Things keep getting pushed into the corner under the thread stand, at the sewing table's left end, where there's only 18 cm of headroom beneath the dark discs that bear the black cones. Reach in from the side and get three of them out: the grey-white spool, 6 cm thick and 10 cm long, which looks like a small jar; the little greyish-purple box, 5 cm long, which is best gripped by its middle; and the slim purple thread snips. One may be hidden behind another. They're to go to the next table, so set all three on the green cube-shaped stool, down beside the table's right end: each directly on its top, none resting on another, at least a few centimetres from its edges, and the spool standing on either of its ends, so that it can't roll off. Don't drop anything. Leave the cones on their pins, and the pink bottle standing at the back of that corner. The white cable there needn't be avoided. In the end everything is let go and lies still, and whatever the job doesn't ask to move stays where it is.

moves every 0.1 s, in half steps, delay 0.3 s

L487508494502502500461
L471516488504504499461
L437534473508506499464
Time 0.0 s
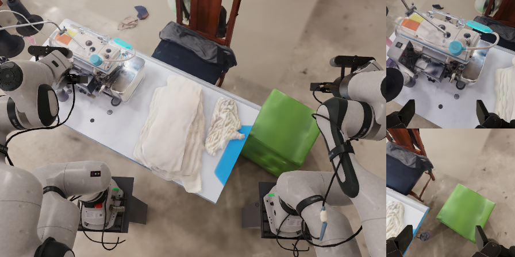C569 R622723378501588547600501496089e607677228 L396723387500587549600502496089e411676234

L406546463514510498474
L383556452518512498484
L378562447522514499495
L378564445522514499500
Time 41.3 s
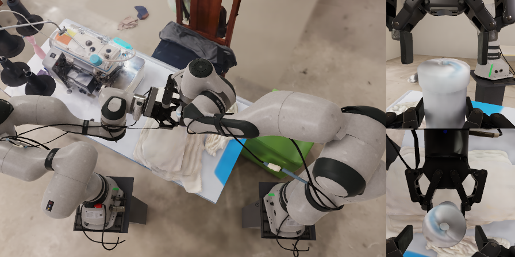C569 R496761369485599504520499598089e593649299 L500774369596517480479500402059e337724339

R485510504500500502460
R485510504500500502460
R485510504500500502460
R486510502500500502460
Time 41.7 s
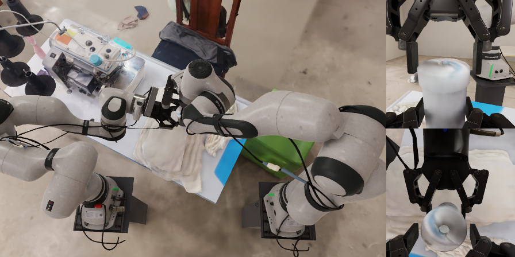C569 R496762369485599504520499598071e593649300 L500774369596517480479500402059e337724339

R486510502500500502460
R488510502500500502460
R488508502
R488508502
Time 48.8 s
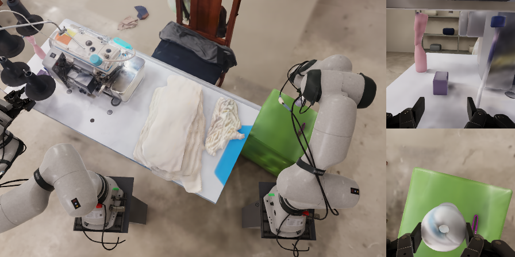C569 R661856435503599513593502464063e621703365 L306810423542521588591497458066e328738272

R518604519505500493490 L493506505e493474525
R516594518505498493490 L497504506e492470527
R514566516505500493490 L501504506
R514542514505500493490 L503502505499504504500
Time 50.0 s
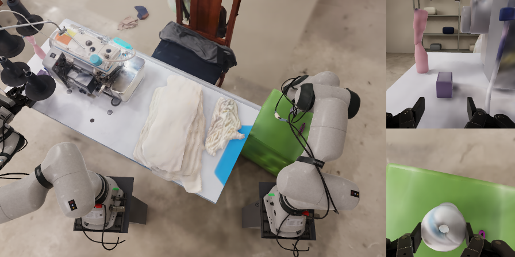C569 R665886436505599515592501461063e626732369 L305812427542522588590500457066e326734280

hold
R504498501
R504498499
R503498496
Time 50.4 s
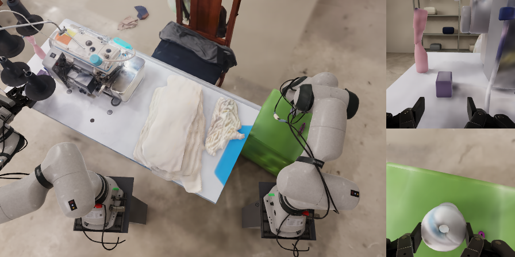C569 R665887436507599515593500462063e626733369 L305812426542522588591500457066e326734280

hold
hold
hold
hold
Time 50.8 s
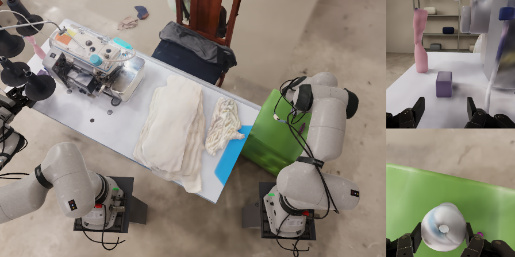C569 R666887436507599515593499462063e625733369 L305812426542522588591500457066e326734280

hold
hold
L498496500
L496496499
L498496500
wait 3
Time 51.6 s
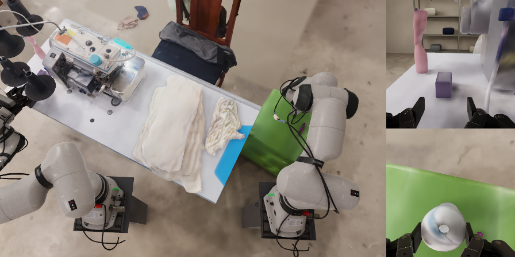C569 R666887436508599515593499462063e625733369 L305812427542521589591499458066e326734280

hold
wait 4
R500504500 L502514514496500501500
R500508500 L504526531494500503500
R500512500 L509534550491500505500
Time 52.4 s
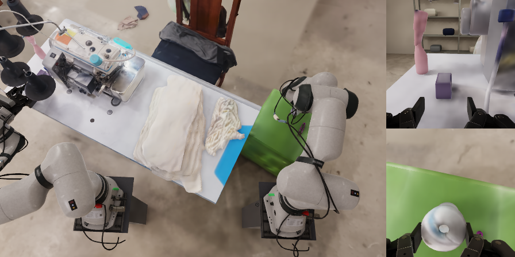C569 R666887435507599515593499462063e625733369 L305811427541521589591499458066e326735280

R502516500 L514540562489502505500e490498573
R502516502 L509536556491502505500e491492569
R501518504 L505530551492500503500
R503518506 L500526544494500503500
R505518511 L499522536494500503500
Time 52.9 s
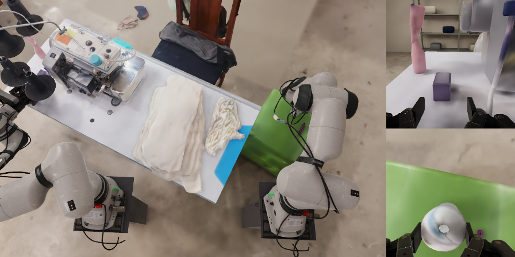C569 R665888435507599514593499462063e625733369 L308814432541523588591499458066e326735283

R504518513 L498518532494500503500
R504516515 L498518530e496484546
R506516515 L498516528e498482546
R506516515 L498516526
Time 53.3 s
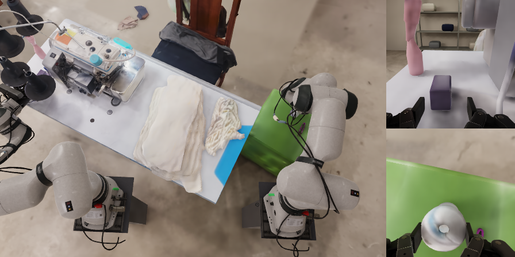C569 R665889433507599513593499462063e625734369 L310815438542524588590499457066e325735289

R506516515 L497516524494500503500
R506516515 L493514519493500505500
R506514515 L492512515493500505500
R506512517 L492512513495502503500e499472538
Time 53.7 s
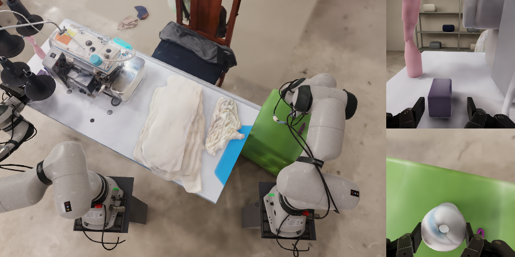C569 R665890433507599513593499462063e625735369 L312816441541523588591499458066e325735292

R506510517504500501526 L492510511495502503460e499472536
R506510515504500501526 L493512509494502503460
R506510513504500501526 L493508505493504505460
R505508509502500500520 L492506503493504505460
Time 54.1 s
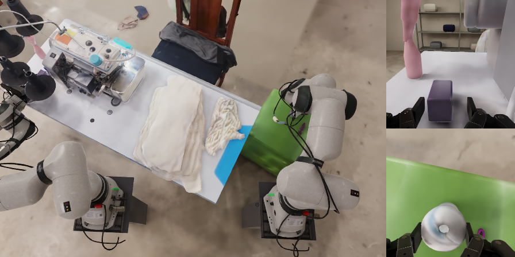C569 R665890433507599513593499462063e625735369 L312816443541523588591499458064e325735294

R503506505502500500511 L490506501493504505460
R502504502 L492508501494504503467
L494508501494504503468
L496506499495502503468
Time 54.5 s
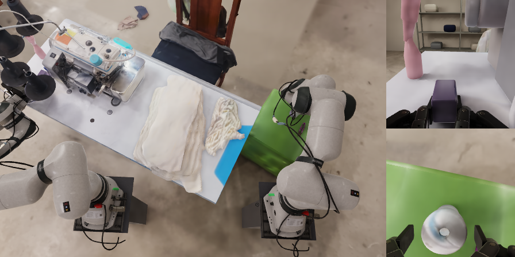C569 R665891435507599514593499462088e626737369 L312816444540523588591499459033e324735296

R496498499 L496506499
R496498499 L498506498
R498498500 L501506496
R498496498 L501506496
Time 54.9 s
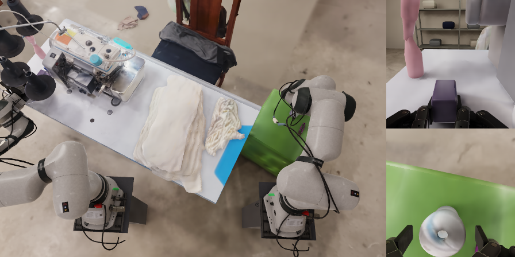C569 R666892435507599515593499462089e626738369 L311817444541526587590500457032e324732298

L501506496
R500496498 L501506496
R500496498 L501506496
R500496498 L501504496
R500496498 L501504496
R500496498 L501504496
R500496498 L501504496
L501504496
R500498498 L501504496
R499498496 L501504496
R499498496 L500504498
R499498496 L501504496
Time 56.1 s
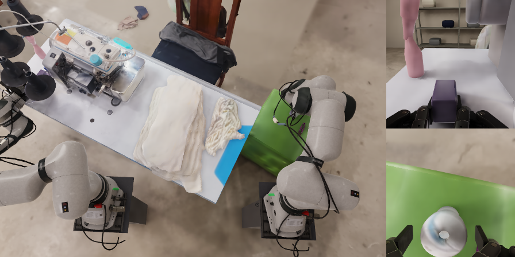C569 R666892436507599515593499462089e626738369 L311817444541527587590500457032e324731299

R498498498 L501504496
L500504498
L501504496
L501504496
L501504496
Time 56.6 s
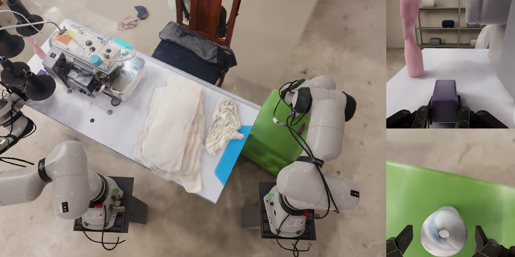C569 R666892435507599515593499462089e626738369 L311817444541527587590500457032e324731299

L501504496
L501504496
R500484500 L494496483
R500466500 L488486470
R500444500 L477480446
R500428500 L470474427
R498390498 L466468409
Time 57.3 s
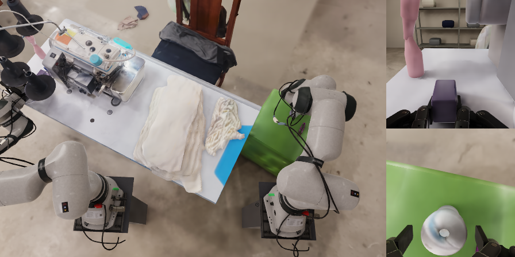C569 R666891435507599515593499462089e626736369 L311817444541527587590500457032e324731298

R497358494 L468464397
R491328495498498502475 L469460385
R485308494498496502475 L470456379500506502490
R475300493498494502478 L469456373500508502490
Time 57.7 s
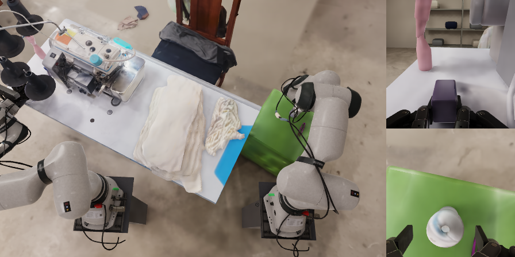C569 R666881437507598516593499462089e626727369 L304816435539526588592499460032e325729292

R467298491496490501488 L469458371498508502490
R463300491496490499500 L490454363498510502490
R462304495498490500500 L513450360498514502490e536446402
R464306497498490500500 L576440373498520500490e544434397
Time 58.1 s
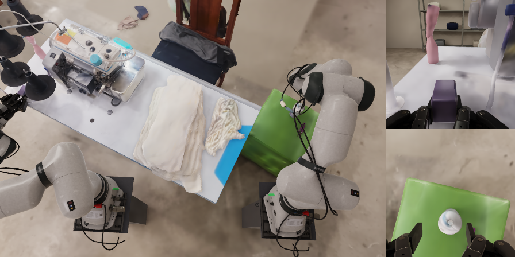C569 R666855440507598519594500465065e624705366 L295813417539525589592500460032e326724281

R466308499498492502500 L626434388496524499490
R462308499500492502500 L668428408496528497490
R458308500500490502500 L691424419496530499490
R439314490500486502500 L698424422495532503490e574404417
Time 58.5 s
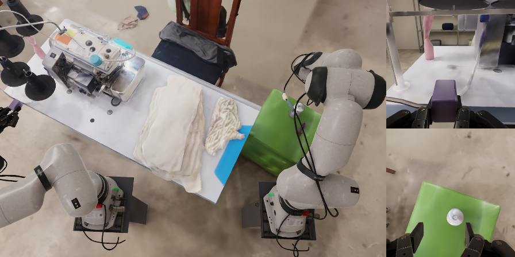C569 R661826442507598521596499473064e617684356 L294809396543525587590501456032e330718268

R426318482500482502500 L701426418495532505490e582404420
R404332467502476502500 L701428418495532505490
R389342455502470502500 L701430418495532503490
R373360436502464502500 L702434427495538505490
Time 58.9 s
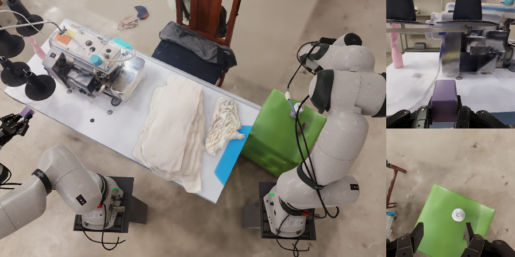C569 R655799444505597522599499483064e612668343 L316801384554523581584499445032e338708257

R363374425500460502500 L705438435495542507490
R354394413500456502500 L707442450495548509490e562420486
R349408409500454502500 L710448458495552509490e551430497
R346424404502450502500 L710450470495556509490
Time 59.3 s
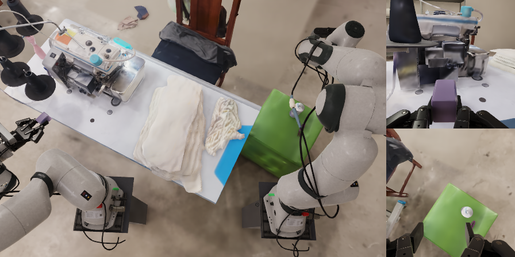C569 R639777439501597524600499502064e609656325 L343791373565522573575498434032e348698248

R346436402502448502500 L707452478495558507490
R346448400502448502500 L704456483495560507490
R348454399500448502500 L702458483493562507490
R348460399500448502500 L702466485493562509490e473482551
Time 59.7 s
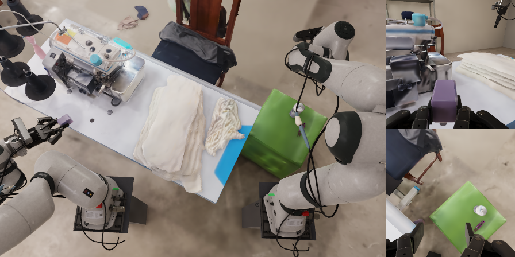C569 R615765426495597524596499527064e609649305 L371783369580522556557501418032e353690248

R348462401500448502500 L702472487493560509490e459494561
R348464403502448502500 L699478491495554509490
R346464404502448502500 L698482497497546510490
R345462406502450502500 L699486503499538508490
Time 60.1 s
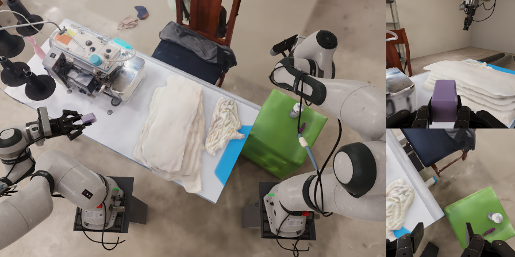C569 R591761410488597521585499553064e610648289 L400776368593521531532501405032e351687254

R341460408499450504500 L701486507499534506490
R339460407499450506500 L702486511499528504490
R335460409497450508500 L704484512500524502490
R333462409497450508500 L704484512500520500490e433576681
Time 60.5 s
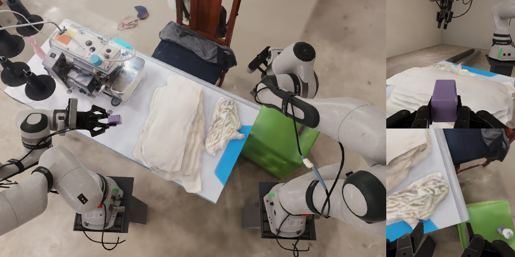C569 R569759394485597518567497574064e613649279 L428775366597525507508500400032e343687267

R331462408495450507500 L704484512500520500490e450586705
R332470416495454507500 L704482512500518498490
R332476429493458507500 L704480512501518496490
R341494454493470507500 L704478516499518494490
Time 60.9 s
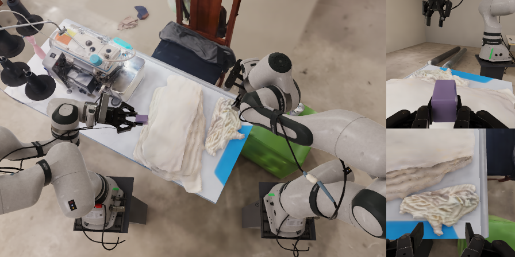C569 R546756379482597514544496590064e616650275 L456776367596527494494499400032e334693291

R348514477491480507500 L703478520499516494490
R355536500491490507500 L648476522499510494490
R358552519493496507500 L592476521497504494490
R388540525493502507500 L540474520497498494490
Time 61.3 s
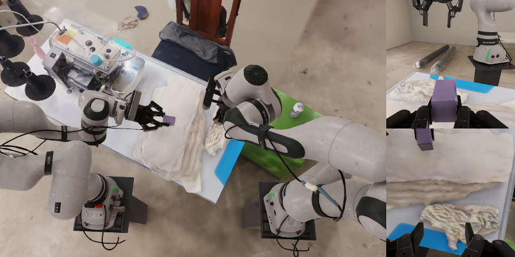C569 R526755366479597510523495597064e615650277 L485777366594529483483500402032e334703323

R414522525493506507500 L507474519499494494490
R436502524493508507500 L500472514499492494490
R447486521493510509500 L501470508499494494490
R451482518495510509500 L506472503501496494490
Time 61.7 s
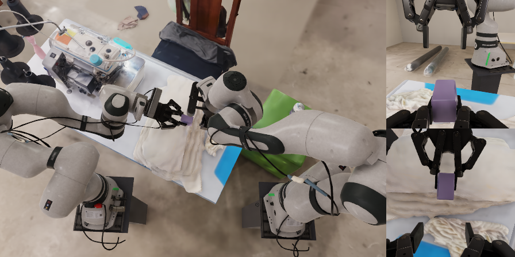C569 R514763364479597508517496599064e607648285 L500777367593528477477499403032e342709343

R455482516495510509500 L506476499
R462486515495508507500 L507484495
R470490512495504503500 L503494494
R483496510
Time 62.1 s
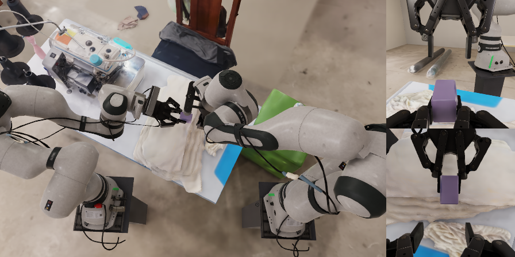C569 R511764365478597507518497598064e604648289 L499775369594526480479499402032e341711342

R493498505 L498504498
L498504500
R506498497 L498504502
R507498493 L498504502
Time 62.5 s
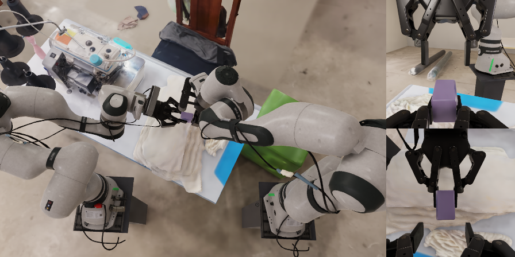C569 R506763367476597506520499598064e602648291 L500773369595525480480499402032e340712341

R507496493 L498504500
R507496495 L498504500
R506496497 L498504500
R506494497 L498504500
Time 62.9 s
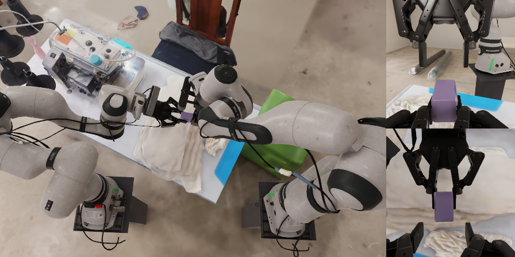C569 R506763367476597505520500598064e601648292 L500773369595525480480500402032e340712341

R504494499 L498504500
R504496499 L498504500
R504498499 L498504500
R504502499 L498504500
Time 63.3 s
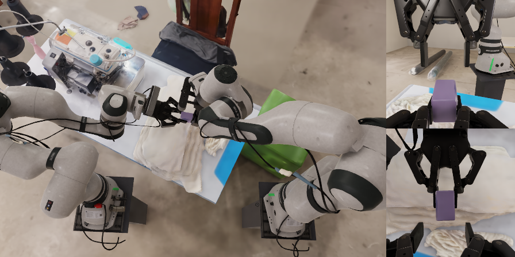C569 R506763367476597505520500598064e601648292 L500773369595525480480500402032e340712341

R504504499 L498504500
R504504501
R504504501
R504504501
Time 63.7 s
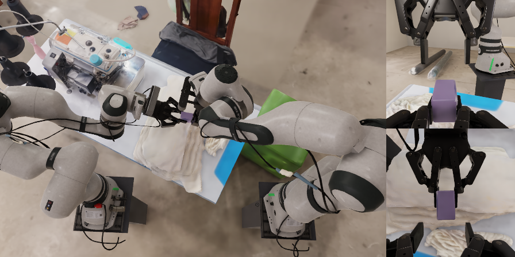C569 R506762367476597505520500598064e602648291 L500774369595525480480500402032e340711341

R504504501
hold
hold
hold
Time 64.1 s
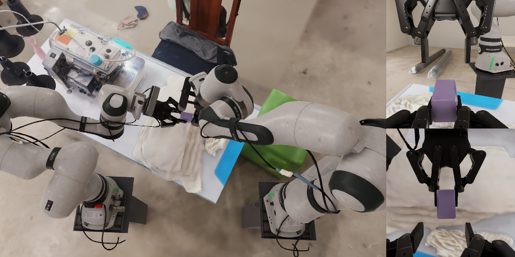C569 R507762367476597505520500598064e602648291 L499774369595526480480500402032e340711341

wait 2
R494512503
R489524505
R481540505
R475550507
R471552506
R469548506
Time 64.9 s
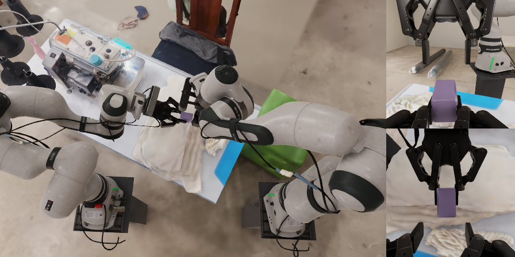C569 R507763367477597505520500598064e601648292 L499774369595526480480500402032e340711341

R469540504
R469534504
R469530504
R469526504
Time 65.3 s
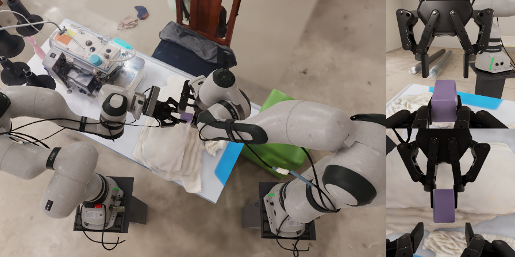C569 R506769367477597505521500598064e598648295 L499774369595526480480500402032e340711341

R469526504
R471522504
R471520504
R473516504499500504460
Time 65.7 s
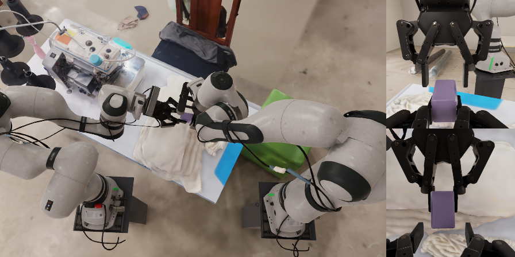C569 R505772367477597505520499598064e596649297 L499774369595526480479500402032e340711341

R473512504499500504460
R475508503499500504460
R475508503500500502460
R475508503500500502460
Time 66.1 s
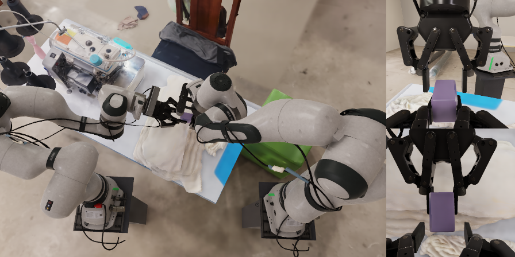C569 R504774368477597506520499598056e595649298 L499774369595526480479500402032e340711341

R475508503500500502468
R477506503500500502474
R477506503500500502474 L502496500
R479502503500500502474 L504494499
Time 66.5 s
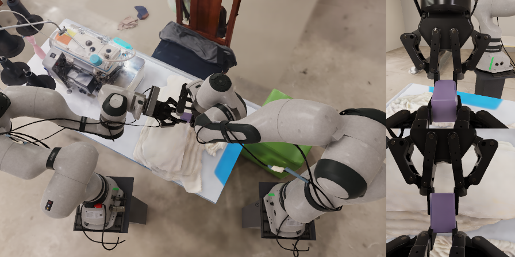C569 R504775367477597506520499598026e594649298 L499774369595526480480500402032e340711341

R480500501 L504492499
R482500502 L506492497
R482498502 L506490497
R482498502 L506490497
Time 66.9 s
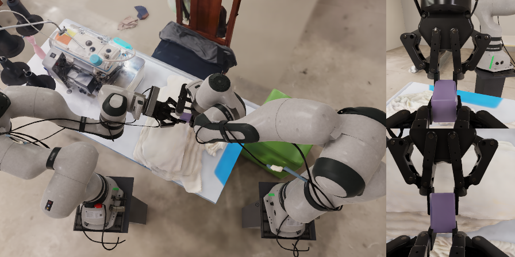C569 R504775368477597505520499598026e594649299 L499775369594526480480499402032e340711341

R482498502 L506490497
R482498502 L506490497
R482498502 L506490497
R482498502 L506490497
R482498502 L506490497
R482498502 L506490497
R482498502 L506490497
R482498502 L506490497
R482498502 L506490497500500498528
R482498502 L506490497500500498528
R482498502 L506490497500500498528
R486500500 L506492499500500498520
R496500501 L504494499498500498510
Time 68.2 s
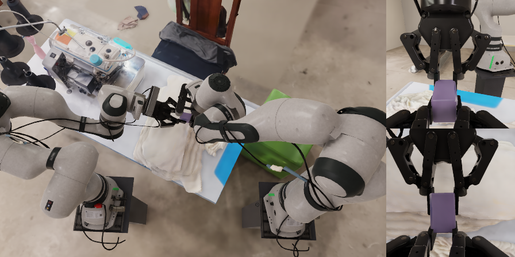C569 R503775368477597506520499598026e593649299 L499775369594526480480499402040e340711341

L502496500
R504500501
R504498501
R506498501
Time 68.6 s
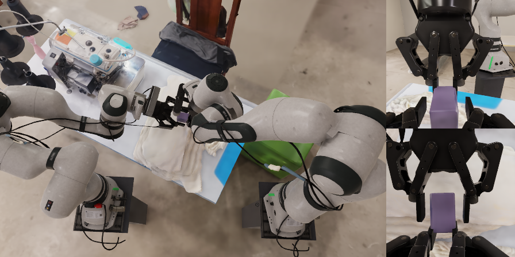C569 R501775368476597505520499598026e592650300 L499774369594526480479500402061e341711341

R504498501
R506498499
R506498499
R516498504500504500490 L481498505500498500529
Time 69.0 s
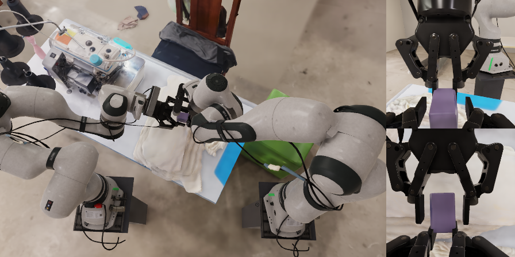C569 R501775368476597505520499598026e592650300 L500774368595525480479499402061e340711341

R527498508500508500490 L464496509500498500529
R552496517500514500490 L429490517500500500526
R574496522500520500490 L396486522502500502516
R616492534500532500490 L373486525503500505507
R649490545502542500490 L360492523505500507500
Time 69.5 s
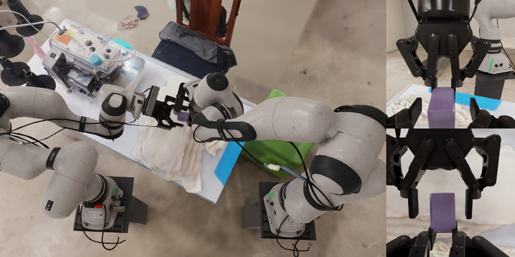C569 R502775369476597506521500598026e593649300 L498773369595524480480499402078e339711339

R673486550502550500490 L360496519505502509500
R685486551504552501490 L363498516505504511500
R685484549504552501490 L404504509503504510500
R685486548504552499490 L443510502503504510500
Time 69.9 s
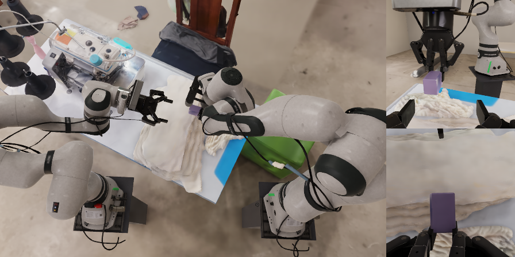C569 R516776377477597508536501593026e597649298 L482769374596521481481499402089e333706323

R683486549505552497490 L478514495503504510500
R683488549505552497490 L495514491503506508500
R681490551503552496490 L497514492503506508500
R681490551503552496490 L497514492503506508500
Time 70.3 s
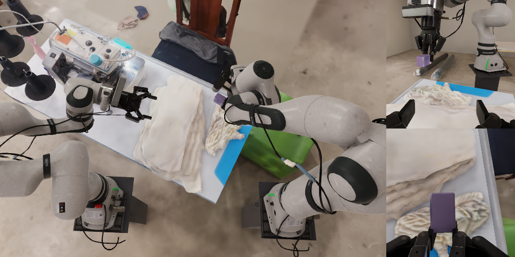C569 R543774387479597514560502580026e605648292 L468767376596522482482499402089e331701310

R679496551503552496490 L497514495501504508500
R677500550501552496490 L498510498501502506500
R675512550501552496490 L498508500
R674520554501552496490
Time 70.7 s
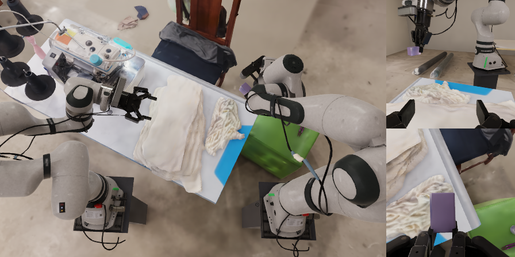C569 R569773397484597519579501561026e608648289 L468768376595523481481500402089e331700310

R670542558501552494490
R667562561499552494490
R656592556499550494490 L502496502
R648614553497548494490 L502496502
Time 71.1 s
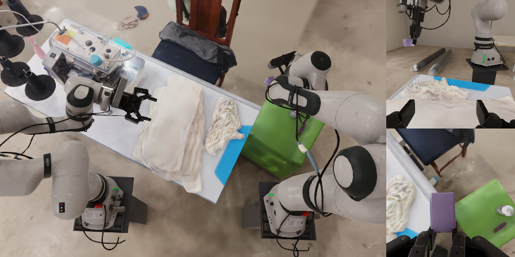C569 R596773404489597524593502537026e610648290 L468769375594526480479500402089e332698311

R629640544497544495490 L502496502
R614658540497540495490 L502496502
R597676531497532495490 L502496502
R584688524497528495490 L500496502
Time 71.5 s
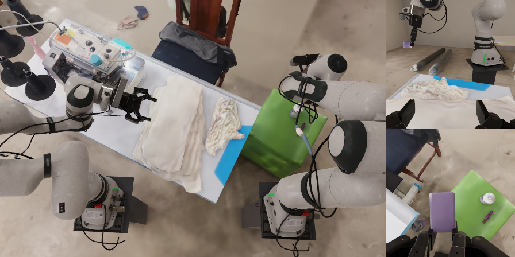C569 R619784410496596526599501512026e609650304 L468769375594526480479500402089e332698311

R563696515497522495490 L502496502
R549702509496518497490 L502496502
R534702505498514500490 L502496502
R526704504500514500490 L502496502
